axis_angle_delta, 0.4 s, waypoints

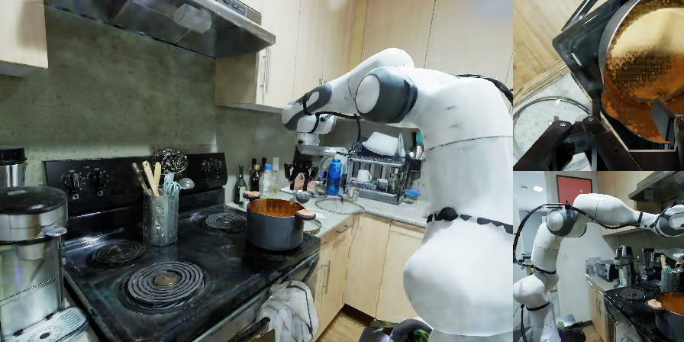R 519 -432 197, 5 3 -100, 60 80 5, 53. Camera 82 464 426, 58 -80 -17, -80 -59 6

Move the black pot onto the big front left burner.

position: -2.2 -0.1 0.8; rotation: -0.41 0.71 -0.57 3.7; gripper: 5.3
